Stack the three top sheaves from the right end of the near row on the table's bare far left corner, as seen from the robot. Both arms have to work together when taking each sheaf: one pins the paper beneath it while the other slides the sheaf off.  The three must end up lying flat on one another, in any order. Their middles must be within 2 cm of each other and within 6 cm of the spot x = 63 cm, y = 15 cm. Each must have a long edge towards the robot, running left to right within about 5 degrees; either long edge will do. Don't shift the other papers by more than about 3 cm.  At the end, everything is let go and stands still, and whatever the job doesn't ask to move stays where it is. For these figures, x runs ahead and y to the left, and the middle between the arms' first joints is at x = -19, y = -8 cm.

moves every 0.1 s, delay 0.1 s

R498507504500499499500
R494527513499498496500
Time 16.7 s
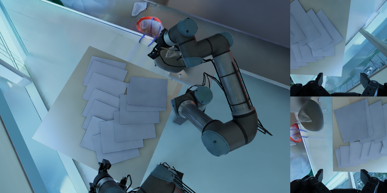C574 R509739385456588518462500408088 L445740228456588518463501407088

R488558524497495492500
R482596533495492487500
R479633534494489482500
R483614526495491484500
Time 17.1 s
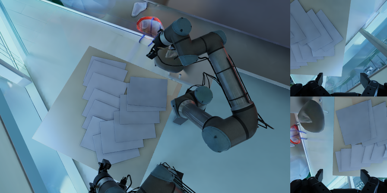C574 R506751390460591515465500406088 L445740228456588518463501407088

R485635517495489481500
R490601508496491486500
R494623498496489483500
R500639486496487481500
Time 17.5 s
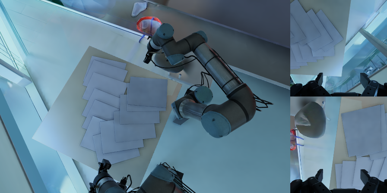C574 R502780395473596508473500404088 L445740228456588518463501407088

R502615485496489484500
R509623475496487482500
R516617468497487482500
R521609464497487483500
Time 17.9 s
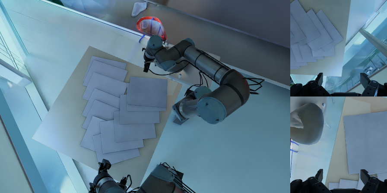C574 R502810392486599503482500402088 L445740228456588518463501407088

R520588468498489486500
R516559476499493491500
R510535485499496494500
R506518492500498497500
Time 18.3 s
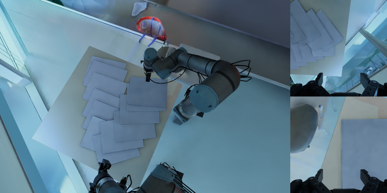C574 R507833384499600500492500400088 L445740228456588518463501407088

R503508496
R502504498
R501502499
hold
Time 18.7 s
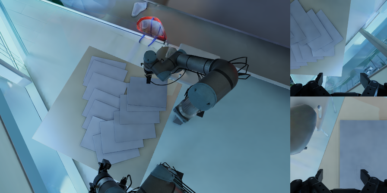C574 R508835383500600500493500400088 L445740228456588518463501407088

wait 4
L499501503
L495505511502500499500
L489512525504499499500
L482521542506498498500
L477530560509498497500
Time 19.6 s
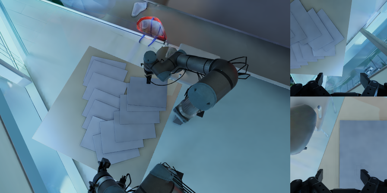C574 R508836383500600500493500400088 L444741232456588520464503407088

L474541576511497496500
L474551591513497494500
L477561603515496493500
L482571613516496491500
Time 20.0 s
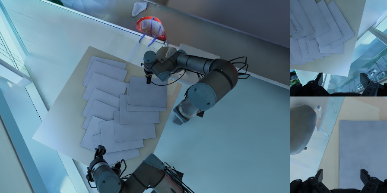C574 R508836383500600500493500400088 L438749248458587526466512407088

L489557589513496493500
L496564592514496491500
L505571595514496490500
L515583603516496488500
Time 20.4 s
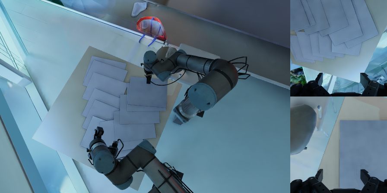C574 R508835383500600500493500400088 L434764272463586535470525408088

L515568582513497490500
L525574582513497488500
L534578580513497487500
L545586582514497485500
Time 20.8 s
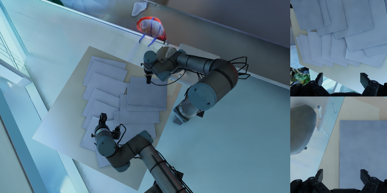C574 R508835383500600500493500400088 L438784296470584546476540411088

L539569563511498487500
L546571559511498486500
L553571553511498485500
L561574550511498484500
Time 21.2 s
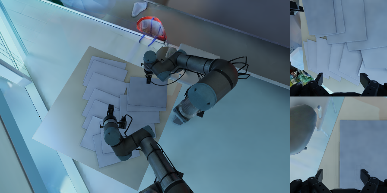C574 R508835383500600500493500400088 L447800311478582553482550415088

L567574545510498483500
L568570537509498483500
L566563528508498483500
L561554520507498485500
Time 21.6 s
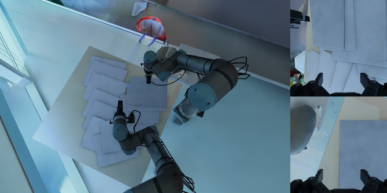C574 R508835383500600500493500400088 L461818322488579560491559420088

L554545513505499487500
L544535508504499489500
L532525504503500492500
L521516502502500495500
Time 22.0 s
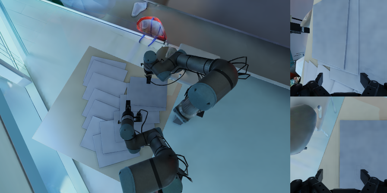C574 R508835383500600500493500400088 L474829326496577563499563423088

L512509501501500497500
L507505501
L503503500
L502502500
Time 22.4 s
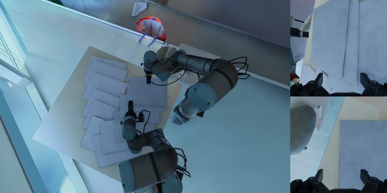C574 R508835383500600500493500400088 L478832327498576564501564424088

hold
hold
hold
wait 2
R500501500500500500460 L500500500500500500460
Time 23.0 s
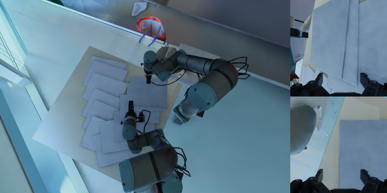C574 R508835383500600500493500400088 L479832327499577564501564423088

R499502500500500500460 L500501500500500500460
R499503499500500500460 L500502500500500500460
R499503499 L500503500
R499504499500500500460 L500503500500500500460
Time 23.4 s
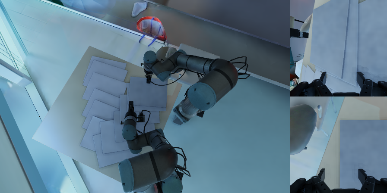C574 R507836383500600500493500400063 L479833327499577564501564423059

R499503499500500500461 L500503500500500500460
R499504499500500500476 L500503500500500500460
R499504499500500500477 L500503500500500500460
R500504499500500500481 L500504500500500500464
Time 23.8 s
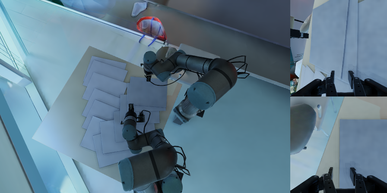C574 R507837383500600500493500400038 L479833327499577564501564423029

R500504499500500500492 L500504500500500500479
R500504500 L500504500500500500491
R500503500 L500503500500500500493
R500503500 L500503500
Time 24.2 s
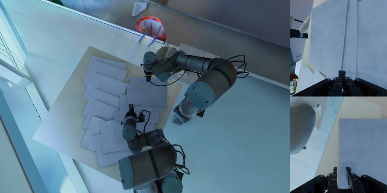C574 R507837383500600500493500400024 L479834327499577564501564423001

R500503500 L500503500
R500504500 L500504500
R500504500 L500504500
R500504500 L500504500
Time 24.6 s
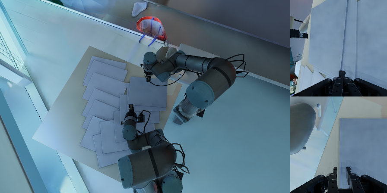C574 R507838383500600500493500400025 L479835327499577564501564423000

R500504500 L500504500
R500505500 L500504500
R500505500 L500504500
R500505500 L500504500
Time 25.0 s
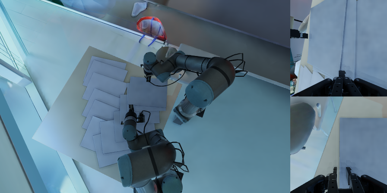C574 R507839383500600500493500400025 L479836327499577564501564423000

R500504500 L500504500
R500503500 L500503500
R500503500 L500503500
R500503500 L500503500
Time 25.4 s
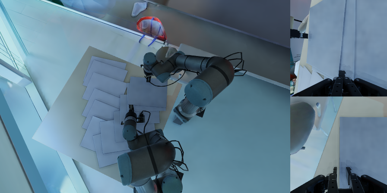C574 R507840383500600500493500400025 L479837327499577564501564423000

R500504500 L500504500
R500504500 L500504500
R500504500 L500504500
R500503500 L500503500
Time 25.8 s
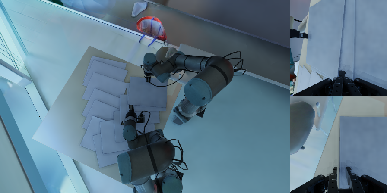C574 R507841383500600500493500400025 L479838327499577564501564423000

R500503500 L500503500
R500503500 L499503500
R500503500 L499503500
R500504500 L499504500
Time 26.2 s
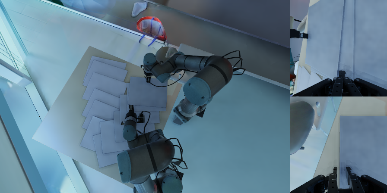C574 R507842383500600500493500400025 L479839327499577564501564423000

R500504500 L499504500
R500504500 L499504500
R500504500 L499504501
R500504500 L499504501
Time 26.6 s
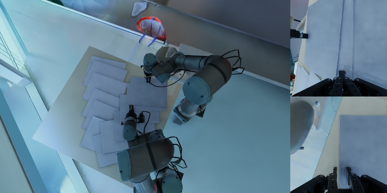C574 R507843383500600500493500400025 L479840327499577564502564423000

R500504500 L499503501
R500504500 L499503501
R500503500 L499502501
R500503500 L499502500
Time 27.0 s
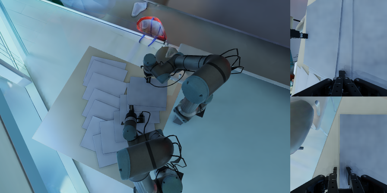C574 R507844383500600500493500400025 L479841327499577564502564423000

R500503499 L499503500
R500500500 L500500500
hold
hold
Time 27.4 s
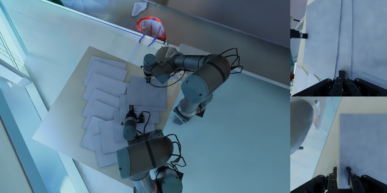C574 R507844383500600500493500400025 L479841327499577564502564423000

R501498500
R501497499
R500496499
R500495500
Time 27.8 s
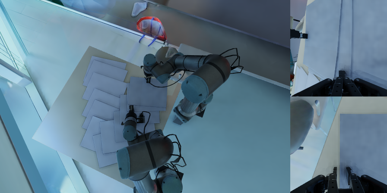C574 R507844383500600500493500400025 L479841327499577564501564423000

R499496501
R499496501
R499497501
R499498501
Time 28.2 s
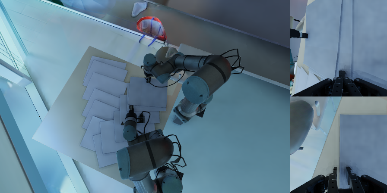C574 R507844383500600500493500400025 L479841327499577564501564423000

R499498501
R499498501
hold
hold
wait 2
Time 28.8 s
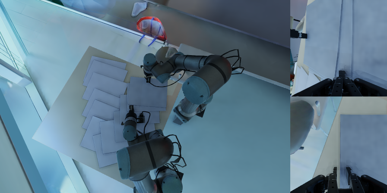C574 R507843383500600500493500400025 L479841327499577564501564423000

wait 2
R500501500500500500475 L500502500
R500501500500500500475 L500503500
R500501500500500500475 L500504500
L500504500
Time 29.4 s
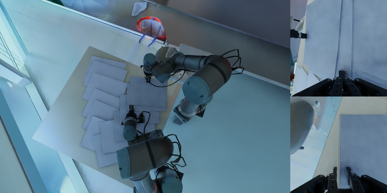C574 R507843383500600500493500400021 L479841327499577564501564423000

R501501499500500500483 L500504500
R501501499500500500492 L500504500
R501500499500500500492 L500504500
R501500499500500500492 L500504500
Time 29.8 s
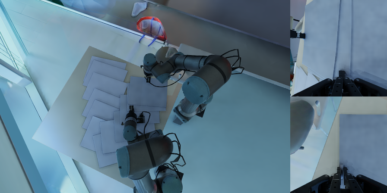C574 R507843383500600500493500400009 L479842327499577564501564423000

L500504500
L500504500
L500504500
R500500500 L500500500
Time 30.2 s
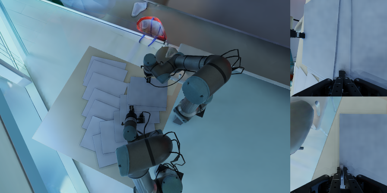C574 R507843383500600500493500400009 L479843327499576564501564424000

hold
hold
hold
hold
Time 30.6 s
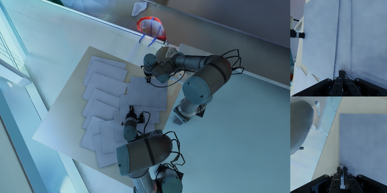C574 R507843383500600500493500400009 L479843327499577564501564423000

L500501500
L500502500
L500502500
L500502500
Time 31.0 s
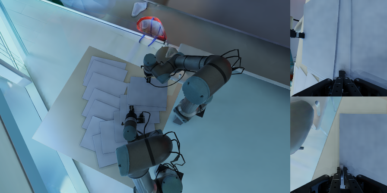C574 R507843383500600500493500400009 L479843327499577564501564423000

L500502500
L500502500
L500502500
hold
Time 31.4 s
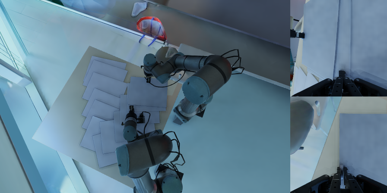C574 R507843383500600500493500400009 L479843327499576564501564424000

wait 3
R503499505
R506498510500501500492
R509498515
R511497519500502500492
R512497521
R512496522500503500492
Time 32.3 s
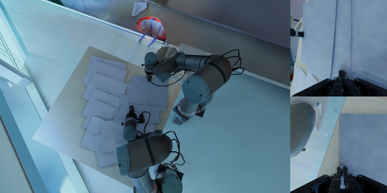C574 R510843386500600500492500400009 L479843327499576564501564424000

R512496522
R511496521
R511496521500503500492
R511497521500503500492
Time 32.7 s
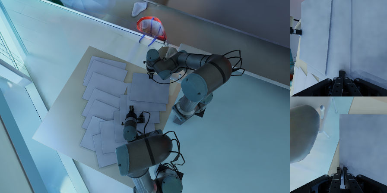C574 R512843391500600500490500401009 L479843327499576564501564424000

R511497522500504500492
R512497522501504500492
R512498523501504500492
R513498523500504500492
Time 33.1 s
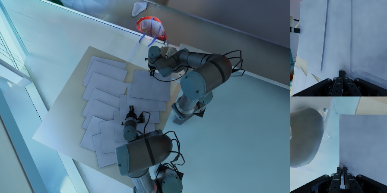C574 R515842396500600500487500401009 L479843327499576564501564424000

R513498523500504500492
R512498522500503500492
R515484526498504501492
R518469532495505501492
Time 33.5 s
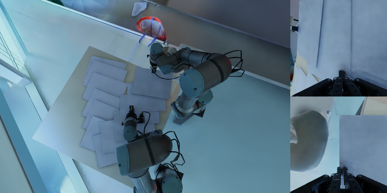C574 R518841401500600500484500401009 L479843327499576564501564424000

R515446527492504502492
R511428522489503503492
R507415514487502503492
R504408508485501504492
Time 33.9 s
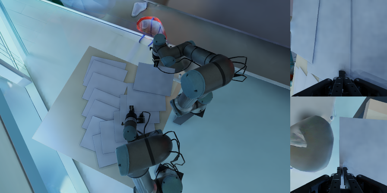C574 R521831407499600494481494402009 L479843327499576564501564424000

R502427504489501503492
R500427495488500503492
R498427488488500503492
R493431469487500503492
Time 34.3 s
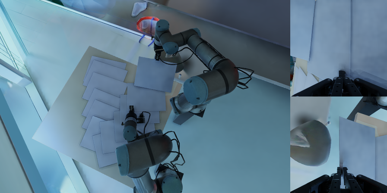C574 R522811408496598482480481404009 L479843327499576564501565424000

R490434452486500503492
R490449451489500503492
R490463455491500502492
R492475463494500502492
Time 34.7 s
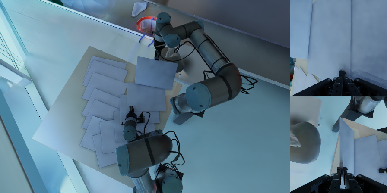C574 R520798399494596472481472406009 L479843327499576564501565424000

R493483470495500501492
R494487474496500501492
R494489476496500501492
R494489476496500501492
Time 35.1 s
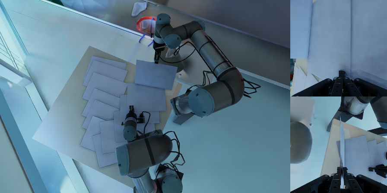C574 R518793391494594467481466408009 L479843327499576564501565424000

R495490478497500501492
R495492478497500501492
R495493478497500501492
R495495477497500501492
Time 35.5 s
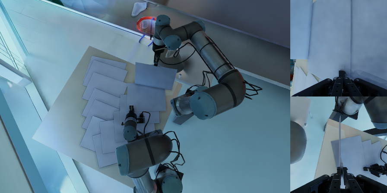C574 R517791386493593465481464409009 L479843327499576564501565424000

R495496475496500501492
R495496475496500501492
R495497476496500501492
R495497478497500501492
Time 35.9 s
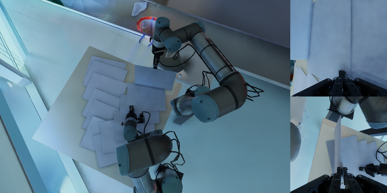C574 R516790380492592462482461410009 L479843327499576564501565424000

R495497480
R496497482498500501492
R497498486
R498482491
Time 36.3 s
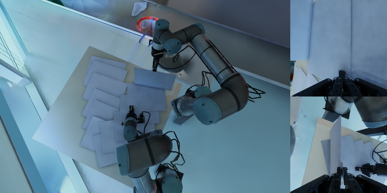C574 R515789376492591460482459411009 L479843327499576564501565424000

R499467494
R499468497
R499473499
R499483499
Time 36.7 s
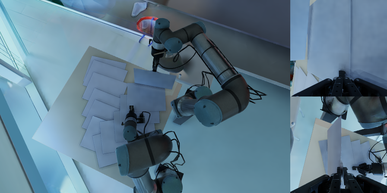C574 R515784374491591459482458411009 L479843327499576564501565424000

R499491500
R500495500
R500497500
hold
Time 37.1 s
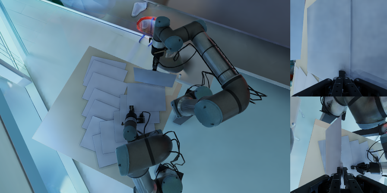C574 R515781374491591459482458411009 L479843327499576564501565424000

hold
hold
hold
hold
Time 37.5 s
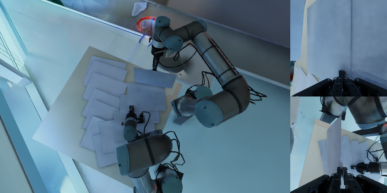C574 R515781374491591459482458411009 L479843327499576564501565424000

L500495499
L500489499
L498475481
L496463464
